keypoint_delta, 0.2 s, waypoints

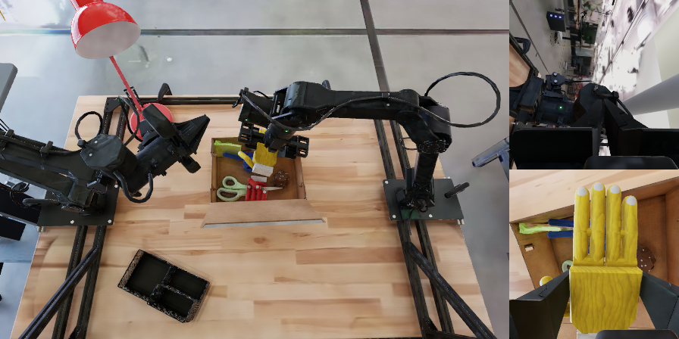R 38 687 355, -22 97 8, 96 23 -14, 61. L -99 503 330, 73 -8 68, -14 -99 4, 0. Camera 834, 1 92 40, 100 -1 0

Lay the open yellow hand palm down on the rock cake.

R503501494574520492499489504 L500500500
